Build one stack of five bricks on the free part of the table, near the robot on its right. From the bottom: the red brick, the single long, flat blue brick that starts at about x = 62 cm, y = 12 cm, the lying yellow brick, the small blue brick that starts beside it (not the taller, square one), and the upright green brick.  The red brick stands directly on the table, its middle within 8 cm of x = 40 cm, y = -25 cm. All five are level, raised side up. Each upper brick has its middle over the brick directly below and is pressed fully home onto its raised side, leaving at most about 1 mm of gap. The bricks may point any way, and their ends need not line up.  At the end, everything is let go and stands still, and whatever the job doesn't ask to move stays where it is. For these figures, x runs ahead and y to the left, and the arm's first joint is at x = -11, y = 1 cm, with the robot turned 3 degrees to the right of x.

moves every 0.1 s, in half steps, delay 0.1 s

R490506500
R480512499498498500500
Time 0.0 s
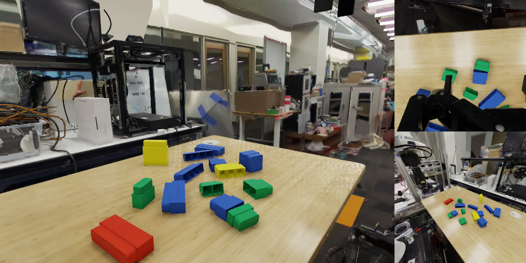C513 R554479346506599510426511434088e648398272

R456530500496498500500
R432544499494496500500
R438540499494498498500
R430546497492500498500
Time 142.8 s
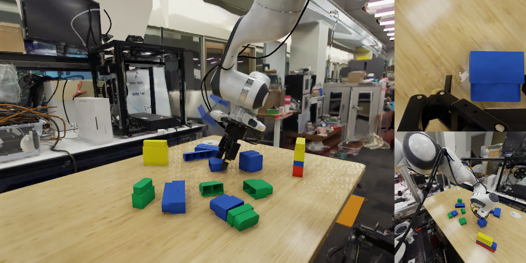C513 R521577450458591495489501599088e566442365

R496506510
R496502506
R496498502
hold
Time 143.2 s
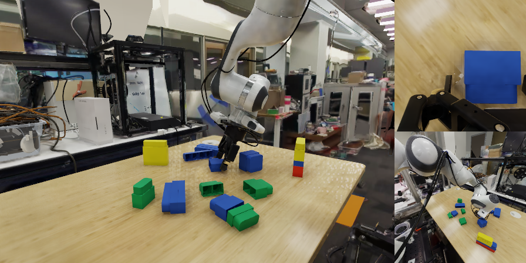C513 R521579452458591496489500599088e566444366

hold
hold
R502500496
R502500496
R502500496
R502500496
R502500496
R502500496
hold
R502500496
R502500496
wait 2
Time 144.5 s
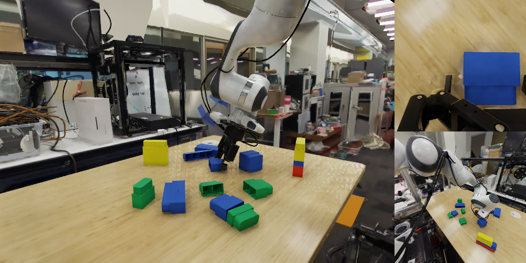C513 R520579452458591496489500599088e566444366

hold
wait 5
R502496500500500498460
R502496500500500498460
R502496500500500498460
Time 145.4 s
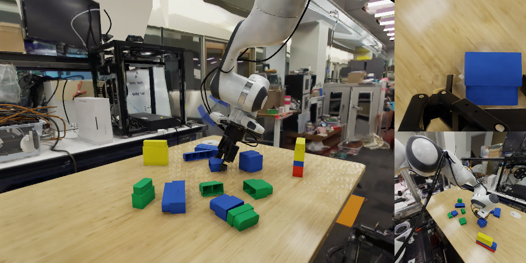C513 R520579451458591495489500599076e566444366

R502496500500500500460
R502498500498500500460
R502498500498502500460
R502500500498500500460
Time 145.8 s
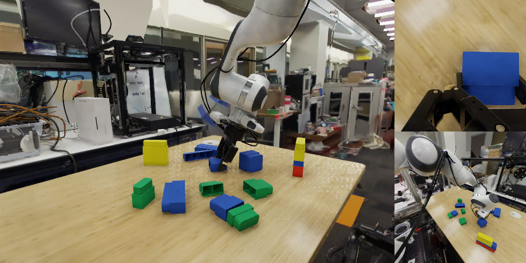C513 R520578452458591496489500599064e566444366

R500500500498500500460
hold
hold
hold
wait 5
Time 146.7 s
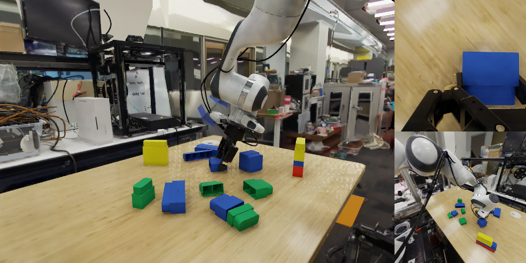C513 R520578451458591495490500599064e566444366

hold
hold
R500488502
R498476502
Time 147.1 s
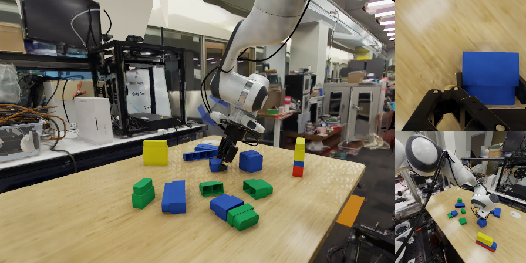C513 R521578451458591495489501599064e566443366

R498448502
R500422500
R516402495498504490490
R535390486497506480490
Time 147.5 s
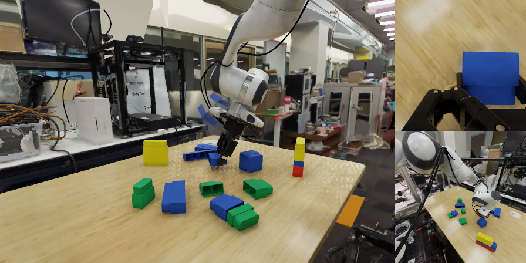C513 R520572453458591495489500599064e567440365

R557402477493510468490
R571420471492512458490
R582440468492514454490
R585454470492516452490
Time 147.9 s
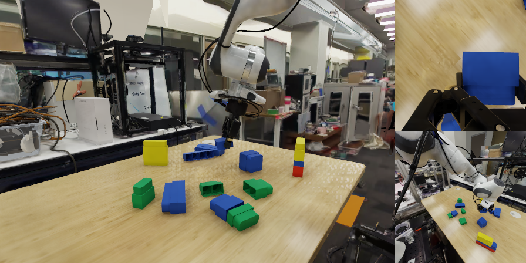C513 R528557453474596494493505600064e566431359

R585462474492516450490
R583464478492516450490
R581466482492514450490
R579468486492514452490
